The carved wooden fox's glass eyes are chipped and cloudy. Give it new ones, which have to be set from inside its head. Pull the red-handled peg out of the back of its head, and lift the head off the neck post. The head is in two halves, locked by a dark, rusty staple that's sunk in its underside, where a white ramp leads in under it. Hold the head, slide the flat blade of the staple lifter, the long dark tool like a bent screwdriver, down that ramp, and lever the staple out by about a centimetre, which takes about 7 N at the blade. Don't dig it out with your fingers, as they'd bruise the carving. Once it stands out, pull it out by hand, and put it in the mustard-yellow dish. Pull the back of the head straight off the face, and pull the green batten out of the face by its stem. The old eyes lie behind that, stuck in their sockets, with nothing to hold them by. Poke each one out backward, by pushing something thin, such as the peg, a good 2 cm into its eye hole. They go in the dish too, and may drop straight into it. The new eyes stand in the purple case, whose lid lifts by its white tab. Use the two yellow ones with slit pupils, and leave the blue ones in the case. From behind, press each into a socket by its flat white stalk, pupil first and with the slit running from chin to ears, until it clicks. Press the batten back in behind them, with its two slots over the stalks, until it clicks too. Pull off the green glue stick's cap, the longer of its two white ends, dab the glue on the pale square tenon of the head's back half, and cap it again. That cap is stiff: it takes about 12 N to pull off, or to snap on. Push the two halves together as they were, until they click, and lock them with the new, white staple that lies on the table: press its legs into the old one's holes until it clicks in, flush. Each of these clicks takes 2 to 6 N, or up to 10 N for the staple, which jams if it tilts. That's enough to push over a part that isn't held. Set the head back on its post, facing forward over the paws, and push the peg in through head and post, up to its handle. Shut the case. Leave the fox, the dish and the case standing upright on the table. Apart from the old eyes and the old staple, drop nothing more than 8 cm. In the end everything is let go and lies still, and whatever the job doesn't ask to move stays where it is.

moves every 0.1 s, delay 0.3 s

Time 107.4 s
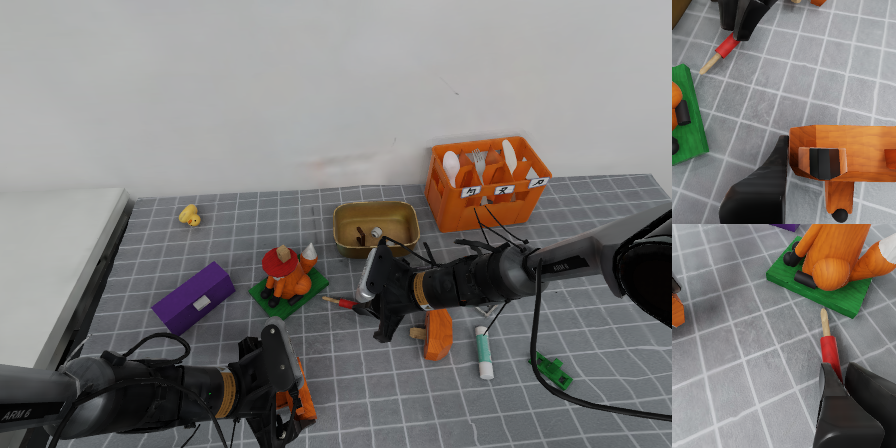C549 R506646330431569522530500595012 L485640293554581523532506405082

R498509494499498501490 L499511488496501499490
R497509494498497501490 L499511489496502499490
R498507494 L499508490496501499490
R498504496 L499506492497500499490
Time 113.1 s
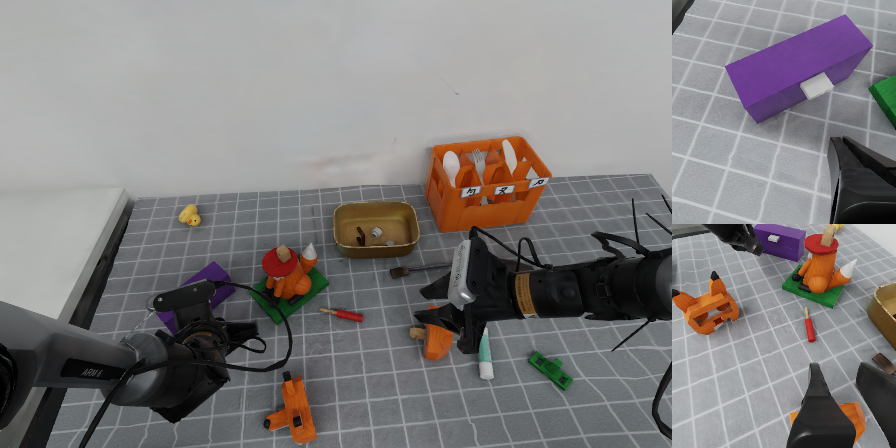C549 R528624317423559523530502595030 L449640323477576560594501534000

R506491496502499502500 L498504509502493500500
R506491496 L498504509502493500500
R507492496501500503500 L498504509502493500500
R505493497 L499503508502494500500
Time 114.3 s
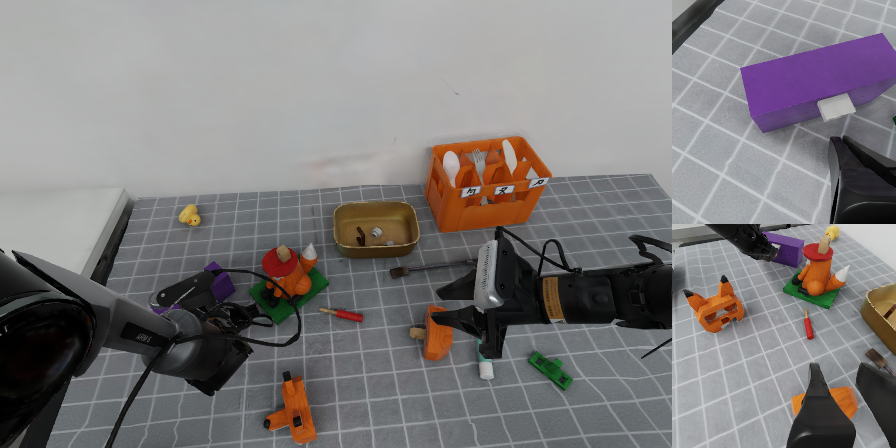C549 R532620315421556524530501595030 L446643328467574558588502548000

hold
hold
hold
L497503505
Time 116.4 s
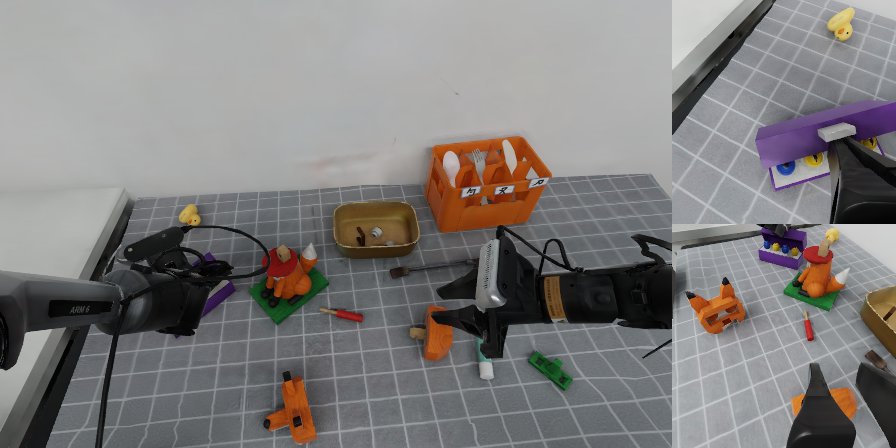C549 R532620315420556524530501595030 L435632340466574558587501550000

L491503511
L491504511
L493505509
L494506508
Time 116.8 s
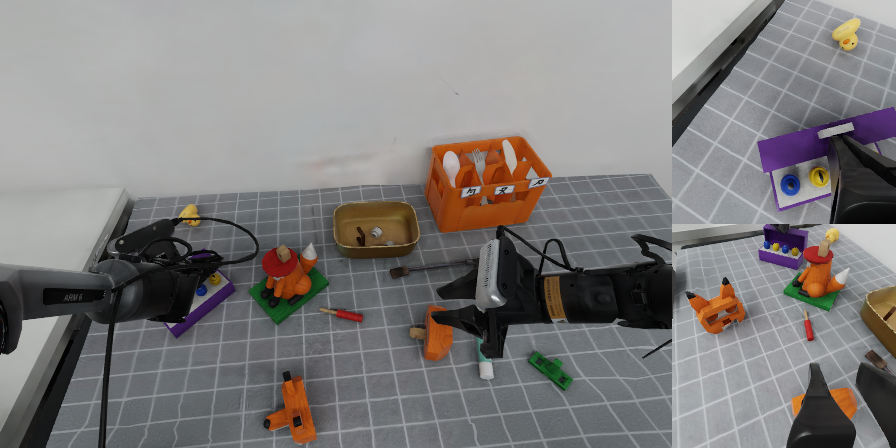C549 R532620315420556524530501595030 L432632343466574558586501551000

L495506507
L495506507
L498505504
L500504502
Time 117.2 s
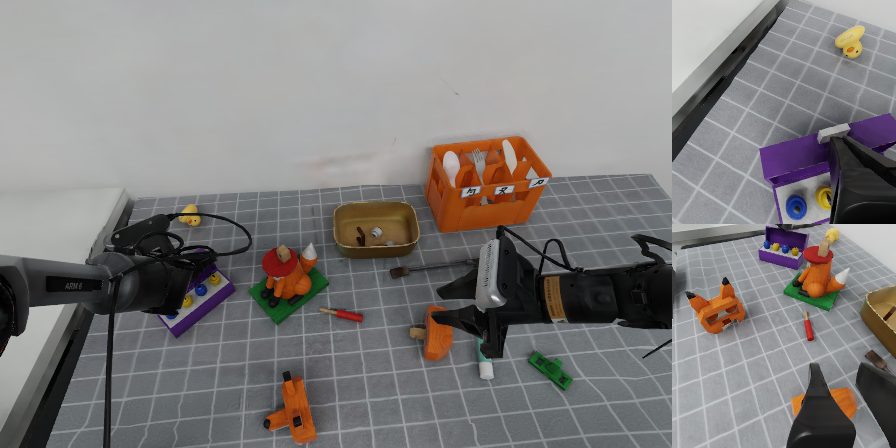C549 R532620315420556524530501595030 L428632346465574558587502550000

L511495499499508498500
L521488497498515498500
L524489501497522498514
L520494504496525499508
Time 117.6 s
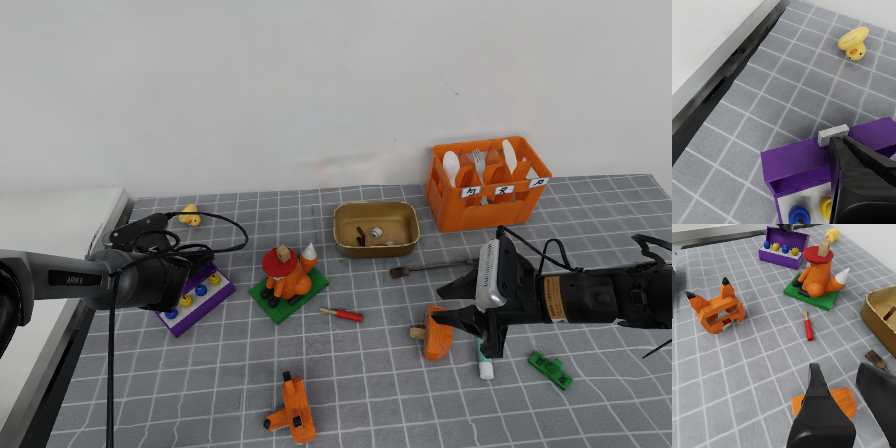C549 R532620315420556524530501595030 L428633347466574558587501549000

L516500504495526499508
L513500505495526500500
L511499503494526501510
L511498502494527501507
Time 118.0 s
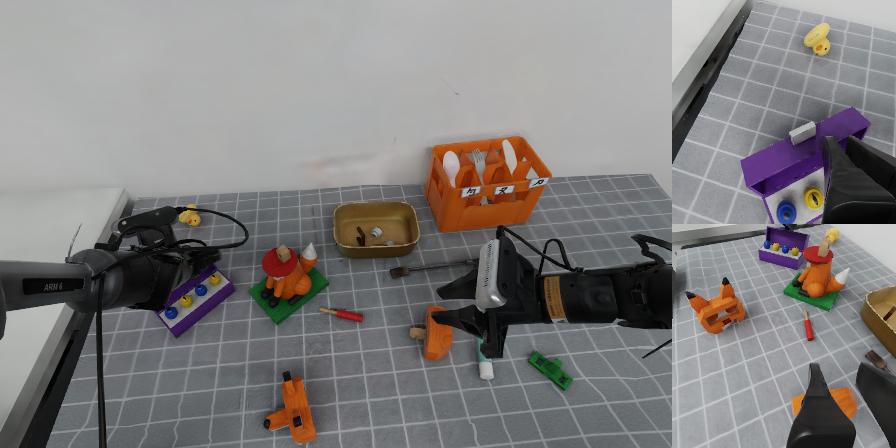C549 R532620314420556524530501595030 L434631348480576562595501530009

L509499498494527502510
L508499495494526502507
L505499491493525503509
L503499487492525503507
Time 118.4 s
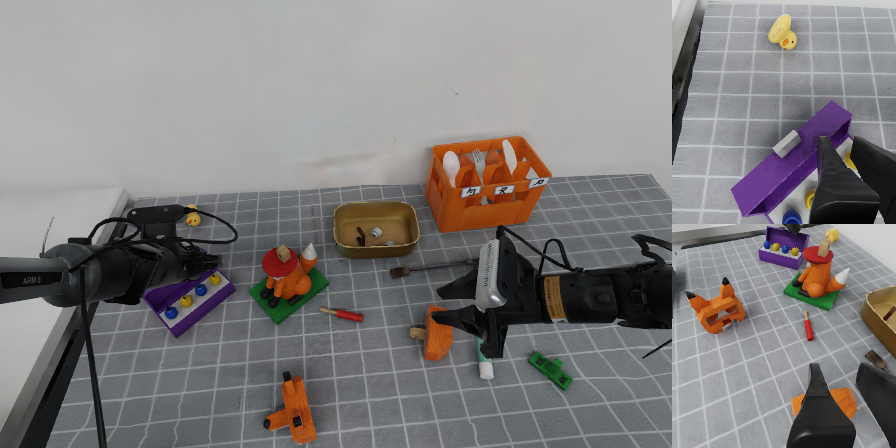C549 R532620314420556524530501595030 L437631348498581559600503500023

L499499483490524504500
L497499480490523504500
L493498477489523504500
L491497475488522504500
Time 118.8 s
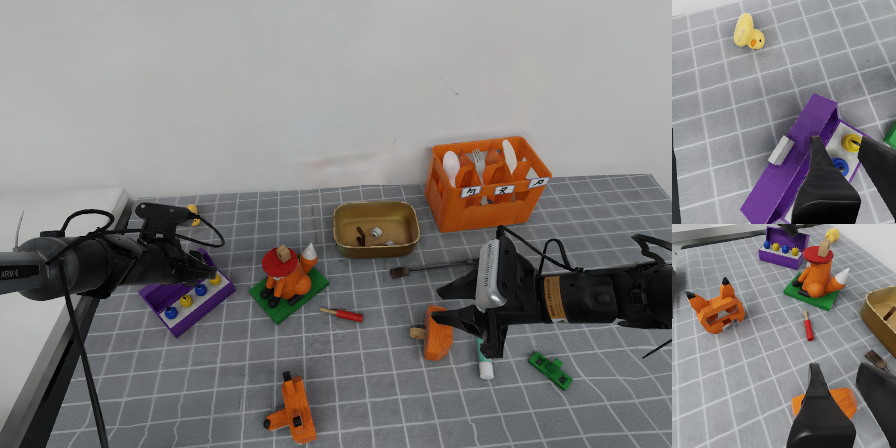C549 R532620314420556524530501595030 L438632346508585553597505476032

L488494473488522504500
L488493473489520504500
L490493477491516504500
L492494480492512503500
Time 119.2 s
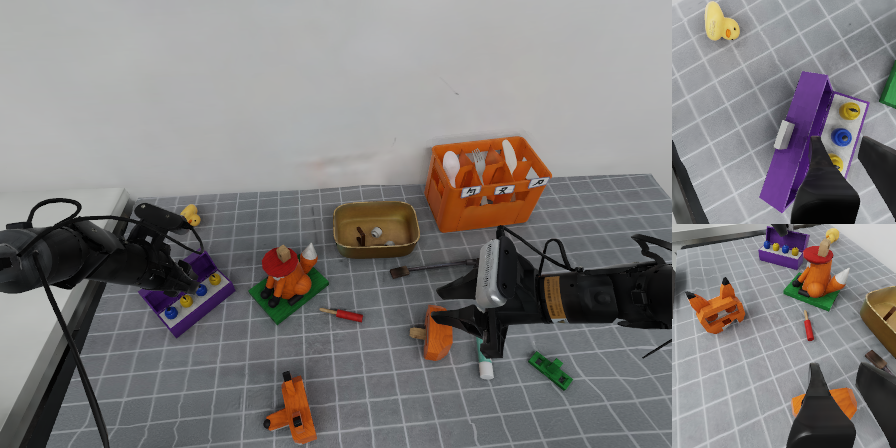C549 R532620314420556524530501595030 L434632338516591538587505451032

L492494483493510502500
L492494484494508502500
L494494486495507501500
L494494487495506501500
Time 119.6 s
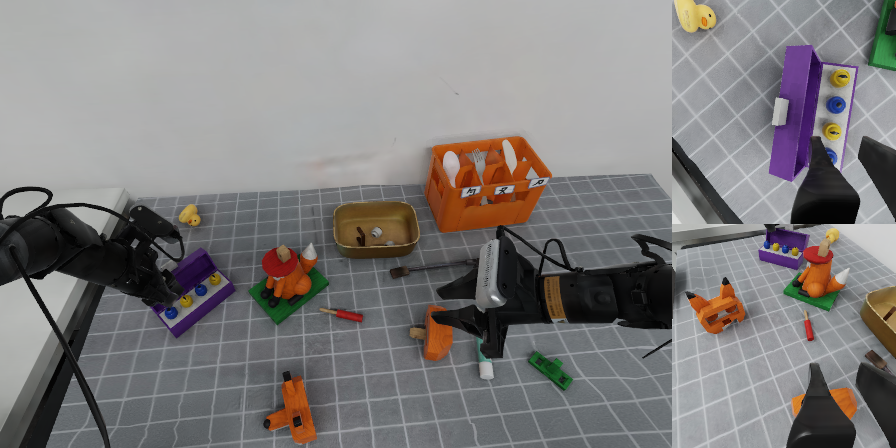C549 R532620314420556524530501595030 L431630333517594529579504439032

L494494488496506501500
L494494487496506501500
L495495488496505501500
L497496491497504501500
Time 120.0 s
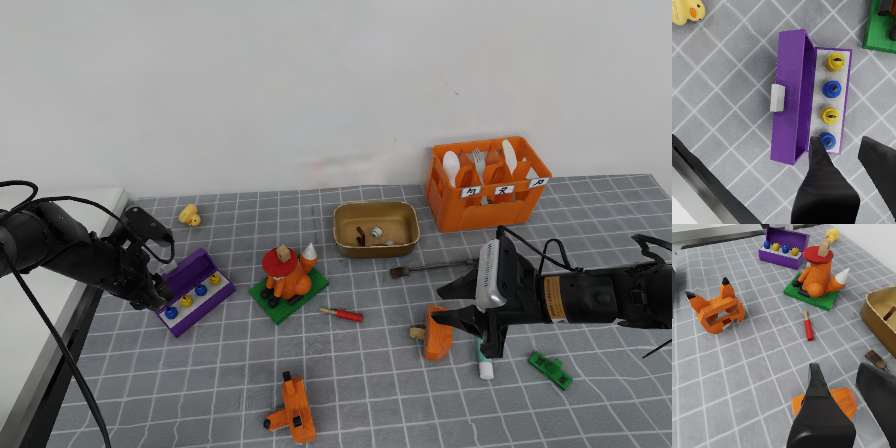C549 R532620314420556524530501595030 L429629330517596523575502434032

L499496493498502500500
L499497494
L499497495
L499497495
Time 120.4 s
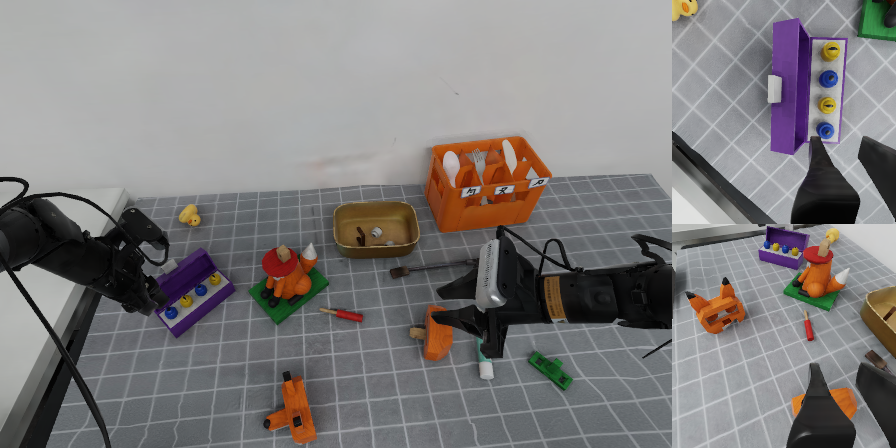C549 R532620314420556524530501595030 L428628328517596520573502431032

L500498496
L500498497
hold
hold
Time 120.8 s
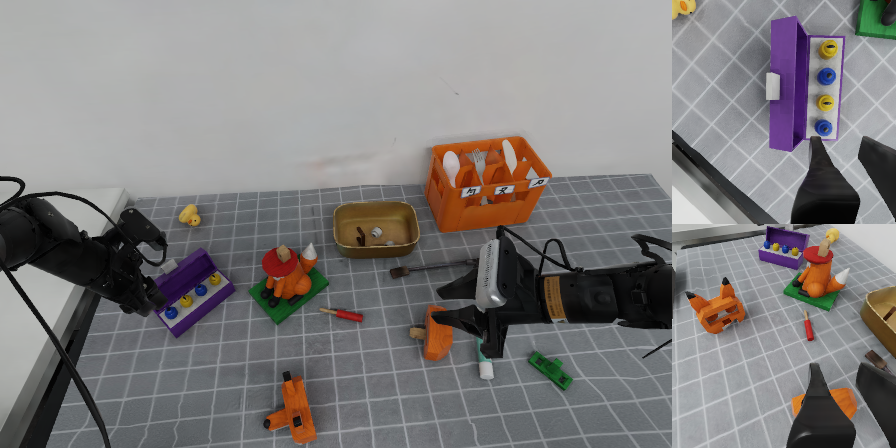C549 R532620314420555524530501595030 L428628328518596520572501431032

hold
hold
L512508499499500500500
L522514499
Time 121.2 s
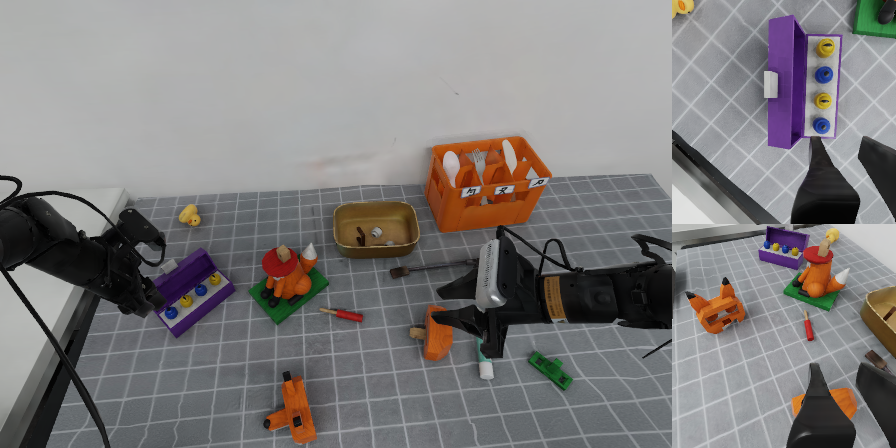C549 R532620314420556524530501595030 L428627327518597519572500431032

L526518498498500499500
L523517498
L511515504
L503513509500498500500
L498511512
L497508513
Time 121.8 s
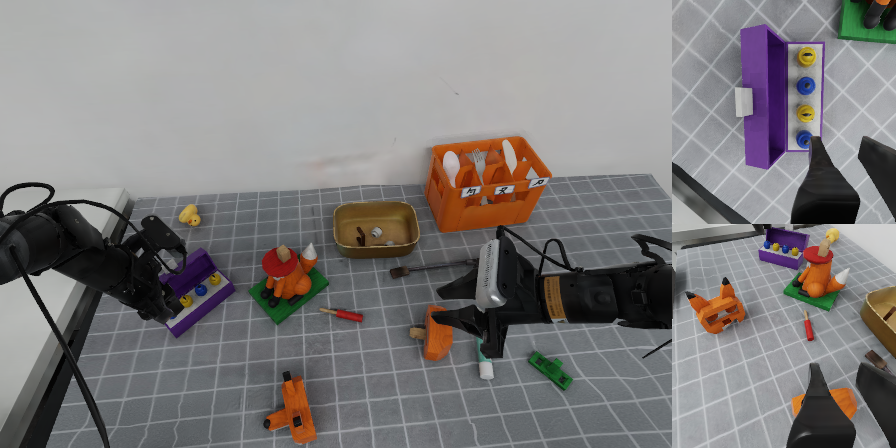C549 R532620314420556524530501595030 L434631326518597517570499429032

L497507512
L497506511
L498506511502499500500
L497506511
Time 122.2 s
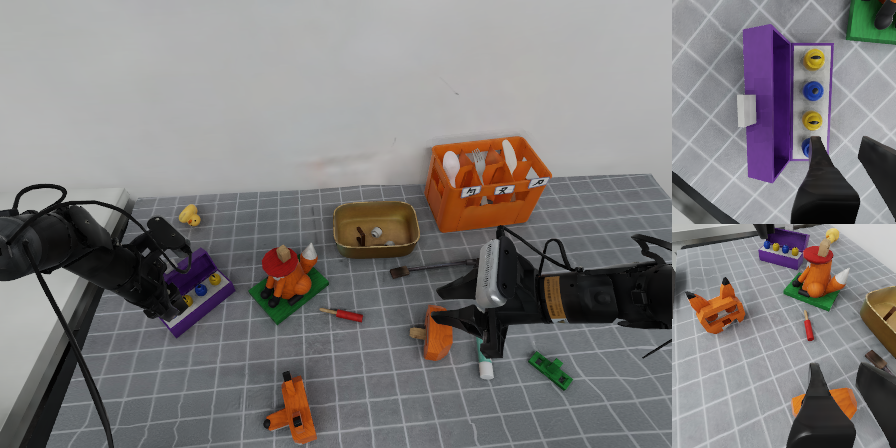C549 R532620314420555524530501595030 L434634328518597516571499429032

L498506509
L498505507
L499504505
L499503504
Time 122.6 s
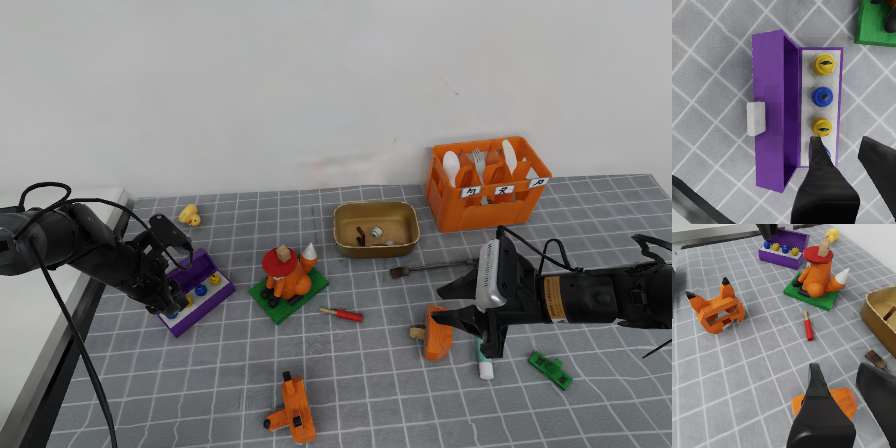C549 R532620314420555524530501595030 L433635331518597517571500429032

L500503504
L500503504
L500502503
hold
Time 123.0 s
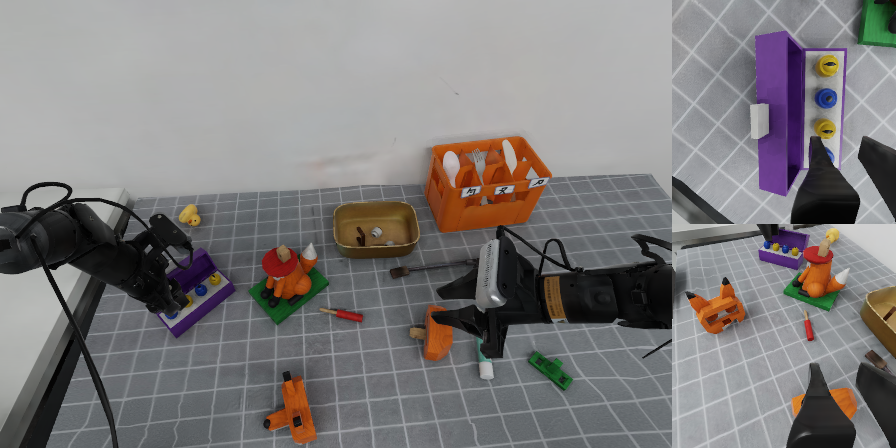C549 R532620314420555524530501595030 L433635331518597517571500429032

hold
hold
hold
L502505502
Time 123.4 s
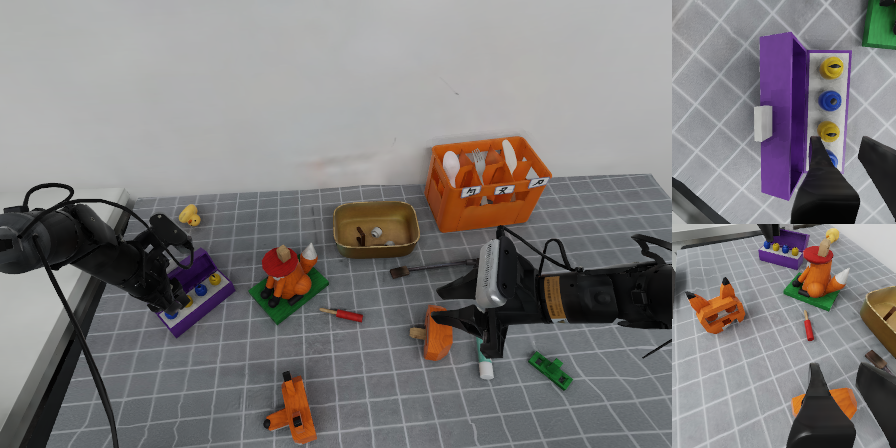C549 R532620314420555524530501595030 L433636332518597518571500430032

L503509504
L503511504
L503507503
L503506502
L504507501
